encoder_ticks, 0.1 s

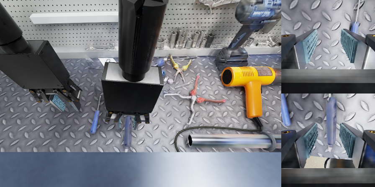R joints 38 93 -76 129 89 81, 257 42 68, 0 14 -99, 1 -99 -14, 36. L joints -38 48 -103 56 -108 113, 310 215 76, 0 0 -100, 2 -100 0, 38. Torso joints 108. Base. Head 0 55. Camera 112 0 422, 57 1 -82, 0 -100 -1
2486,3107,1189,3520,3061,2965,36,1614,2592,877,2681,825,3330,38,108,0,0,2048,2047,2674

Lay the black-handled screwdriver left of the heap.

2485,3108,1196,3514,3064,2932,38,1614,2592,877,2681,825,3330,40,108,0,0,2048,2048,2673
